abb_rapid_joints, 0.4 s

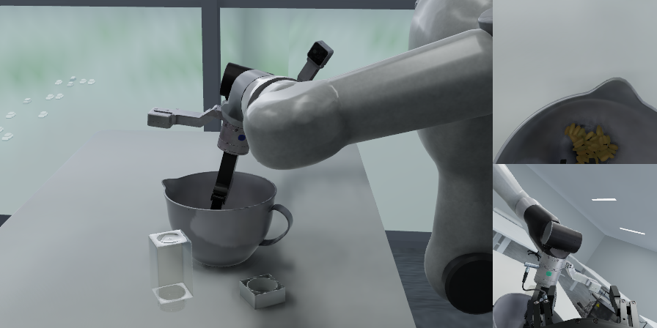R joints -16 60 1 -88 68 -58 70, 348 -264 289, 29 90 32, 71 -43 56, 68. L joints -75 0 90 -75 -148 16 78, 423 -95 89, 24 -6 -97, -7 -100 4, 29. Camera 288 1036 568, 7 -95 -32, -100 -7 0
T_ROB_R: MoveAbsJ [-15.9,59.8,0.7,-87.7,67.8,-57.5,70.5], vmax, fine, tool0;
T_ROB_R: g_MoveTo 68.3;
T_ROB_L: MoveAbsJ [-74.6,-0.1,90.2,-75.3,-148.1,16.1,77.6], vmax, fine, tool0;
T_ROB_L: g_MoveTo 28.7;

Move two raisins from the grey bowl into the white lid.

T_ROB_R: g_MoveTo 69.4;
T_ROB_L: MoveAbsJ [-71.4,-4.9,90.1,-68.6,-147.4,1.5,79.6], vmax, fine, tool0;
T_ROB_L: g_MoveTo 28.3;
